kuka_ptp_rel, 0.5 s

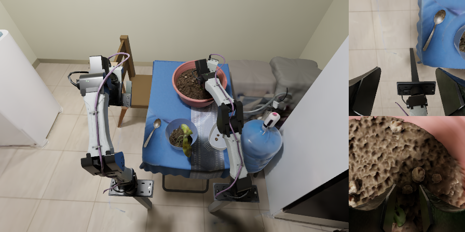R joints 18 143 130 -35 31 28, 606 -129 99, 70 -31 -64, -39 -92 2, 35. L joints 11 86 111 -87 6 11, 279 291 317, 48 -2 -88, -3 -100 1, 87. Camera -176 32 988, 52 3 -86, 4 -100 0

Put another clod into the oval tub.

R: PTP_REL {A1 0.00, A2 0.07, A3 1.42, A4 -1.29, A5 0.00, A6 0.01}
R: GRIP(0.0)
